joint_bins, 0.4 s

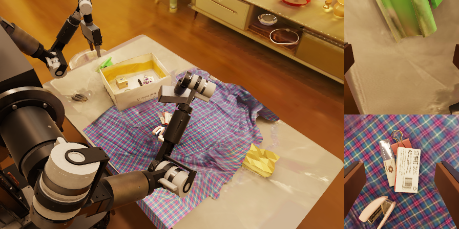R joints 144 -91 -107 -72 40 106 -23, 549 -123 130, 12 45 -88, 81 -56 -17, 50. L joints -120 -89 103 -109 -14 139 -21, 480 461 132, -4 -2 -100, 0 -100 2, 74. Camera 12 -788 1014, 42 52 -75, 77 -63 0

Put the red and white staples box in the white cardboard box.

123 129 127 128 128 123 126 168 128 128 128 128 128 128 128 255
